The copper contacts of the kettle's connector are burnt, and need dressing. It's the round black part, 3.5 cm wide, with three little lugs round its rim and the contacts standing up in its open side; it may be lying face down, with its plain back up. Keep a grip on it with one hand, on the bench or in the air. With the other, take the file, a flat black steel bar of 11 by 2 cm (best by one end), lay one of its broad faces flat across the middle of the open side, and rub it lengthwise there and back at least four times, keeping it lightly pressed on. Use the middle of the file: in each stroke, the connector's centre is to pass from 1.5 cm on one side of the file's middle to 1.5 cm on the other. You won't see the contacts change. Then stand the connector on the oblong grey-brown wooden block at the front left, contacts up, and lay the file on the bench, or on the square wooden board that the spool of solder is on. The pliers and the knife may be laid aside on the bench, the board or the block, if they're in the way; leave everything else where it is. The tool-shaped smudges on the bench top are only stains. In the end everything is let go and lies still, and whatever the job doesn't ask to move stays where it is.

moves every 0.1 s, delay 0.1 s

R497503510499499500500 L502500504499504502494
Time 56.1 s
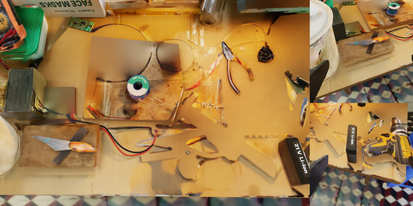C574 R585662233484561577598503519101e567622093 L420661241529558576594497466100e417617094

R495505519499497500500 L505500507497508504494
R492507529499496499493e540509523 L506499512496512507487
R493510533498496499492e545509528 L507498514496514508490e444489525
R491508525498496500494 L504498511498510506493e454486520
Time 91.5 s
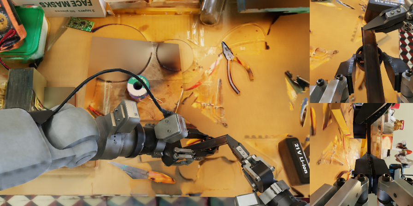C574 R531678276449525582493404525004e629597189 L519683272579561499520474405034e408568244

R520503505500500495497
R522504505500500496497
R522504506500501497497
R502505500500501497497
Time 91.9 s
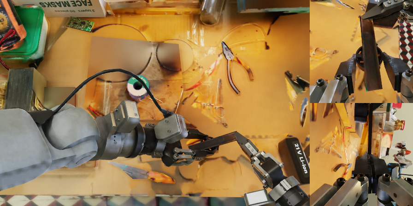C574 R535678277449527582488404524004e630594188 L519683272579561499519474406034e408568244

R483504494500500497497
R469503489499499497496e494515505
R466502488e493517505
R478501492
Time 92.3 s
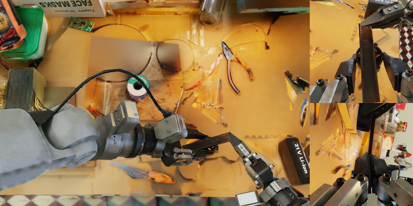C574 R531679276451529582483404523005e629597189 L519683272579562499520474406034e408568244

R490501495500499500496
R513501503
R526501507499500501496
R537501511
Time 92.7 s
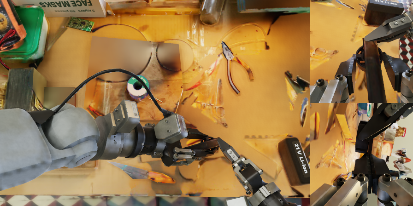C574 R528679274449528581484404524005e628598189 L519683272579561499519474405034e408568244

R538501512
R524501509e505496488
R512501506e502501493
R490501498
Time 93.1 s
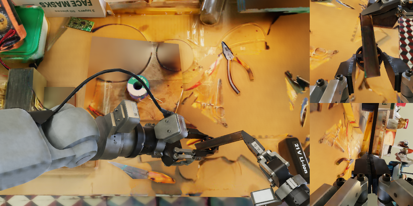C574 R539679278450529582484404524005e631595185 L519683272579561499519474405034e408568244

R476501493501500499496
R465500489500499498496
R465500488
R478500492500498500496
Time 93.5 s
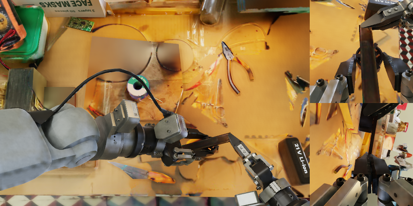C574 R530679276451529582482404523005e629598187 L519683272579561499520474405034e408568244

R491500496
R513501503e504498489
R527501508500501500496e508493483
R537502511499502500496
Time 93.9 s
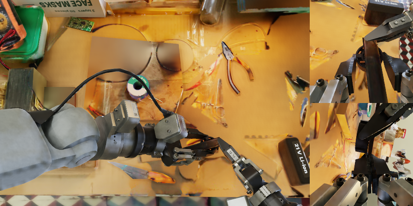C574 R528679275449529581482404523005e629599187 L519683272579561499520474405034e408568244

R535501511
R523500508
R512500505
R490500498
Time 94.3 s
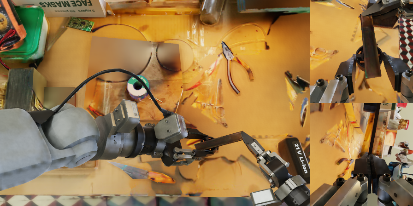C574 R539679277450529581483404524005e631596183 L519683272579561499520474405034e408568244

R476500495501500498496
R465500490
R464500488500498499496
R479500492e496512500
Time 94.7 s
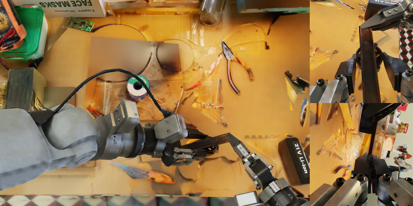C574 R530679276451529582480405522005e629599185 L519683272579561499520474405034e408568244

R491500496e499507495
R513500503
R527500507499501501496
R537501511
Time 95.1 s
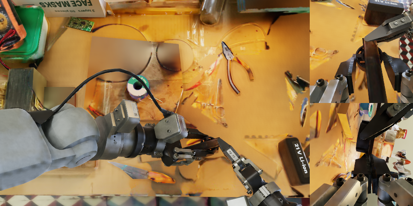C574 R528679274449530581481405523005e629601184 L519683272579561499519474405034e408568244

R536501512
R523500509
R512500506
R490500498
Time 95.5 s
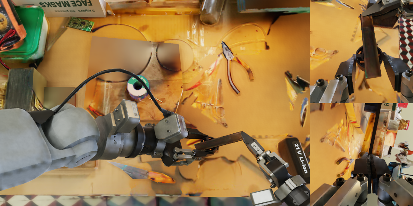C574 R539679277450530581481405523005e631597181 L519683272579561499519474405034e408568244

R476500495501500499496
R465500490500499499496
R465500489500498498496e493518503
R479499492e496513498
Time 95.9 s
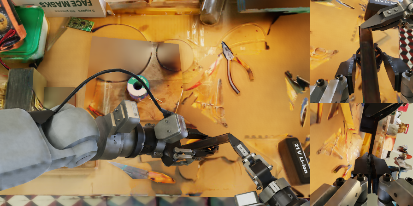C574 R530679276451530582479405522005e629600184 L519683272579562499520474405034e408568244

R492500496
R513500503
R527500508499501501496
R536501512
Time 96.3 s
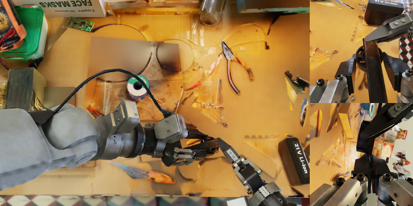C574 R527679274449530581479405522005e629602183 L519683272579561499519474405034e408568244

R536501512500501501496
R523500508
R512500506
R489500499501500498496
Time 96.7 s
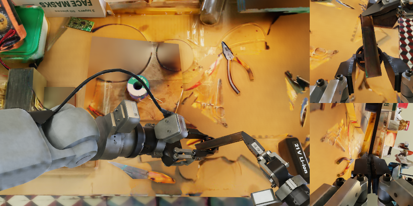C574 R539679277450530581481405523005e631597179 L519683272579561499519474405034e408568244

R475499495
R465499490500499498496
R465499489e493519502
R478499492e495514498
